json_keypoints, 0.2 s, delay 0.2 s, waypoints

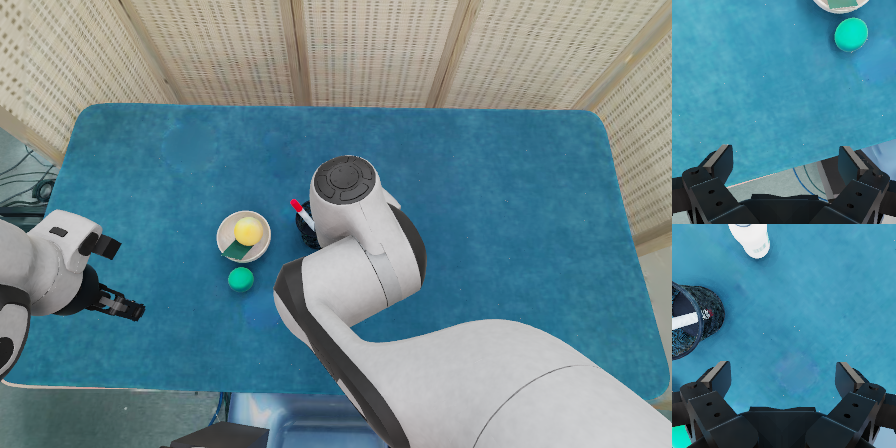R 438 18 163, -2 -3 -100, -63 -78 4, 85. L 300 384 237, 0 0 -100, -21 -98 0, 85. Camera 244 6 876, 35 6 -93, 14 -99 -1
{"right": {"points": [440.4, 22.3, 282.8, 471.1, 59.1, 161.0, 405.3, -22.2, 164.8]}, "left": {"points": [299.9, 384.3, 356.6, 289.3, 333.0, 236.6, 311.1, 435.6, 236.7]}}

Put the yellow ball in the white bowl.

{"right": {"points": [423.6, -21.9, 292.4, 455.3, 18.5, 172.0, 390.4, -63.5, 172.8]}, "left": {"points": [299.8, 383.7, 357.3, 289.3, 332.7, 237.1, 311.3, 435.4, 237.5]}}
